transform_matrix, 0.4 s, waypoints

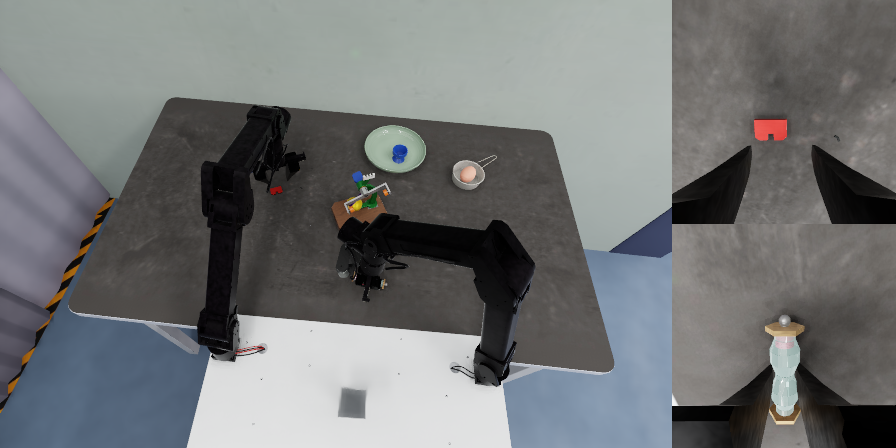R 198 -24 19, 0 2 -100, 99 -16 0, 20. L 469 255 56, 5 2 -100, 38 -92 0, 50. Camera -181 40 911, 52 3 -86, 9 -100 1
right matrix: 0.162 0.987 0.003 0.198 0.987 -0.162 0.017 -0.024 0.017 0.000 -1.000 0.019; gripper: 0.020
left matrix: 0.922 0.384 0.051 0.469 0.384 -0.923 0.021 0.255 0.055 0.000 -0.998 0.056; gripper: 0.050

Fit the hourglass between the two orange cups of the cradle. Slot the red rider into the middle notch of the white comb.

right gripper: 0.012
left matrix: 0.921 0.385 0.060 0.468 0.385 -0.923 0.020 0.267 0.063 0.005 -0.998 0.014; gripper: 0.051
